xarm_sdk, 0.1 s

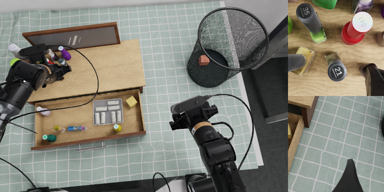R 261 -255 220, 68 6 -73, 26 -95 17, 60. L 426 177 178, 42 7 -91, 19 -98 1, 12. Camera 124 -103 842, 28 -3 -96, -9 -100 1
right.set_servo_cartesian([260.9, -254.8, 220.2, 167.2, -41.3, 23.9])
right.set_gripper_position(510)
left.set_servo_cartesian([425.9, 176.8, 177.6, 179.6, -25.0, 11.1])
left.set_gripper_position(106)

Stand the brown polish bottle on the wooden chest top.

right.set_servo_cartesian([271.5, -212.8, 202.2, 156.1, -31.2, 50.0])
right.set_gripper_position(451)
left.set_servo_cartesian([425.1, 177.0, 169.9, 179.7, -25.0, 11.1])
left.set_gripper_position(219)
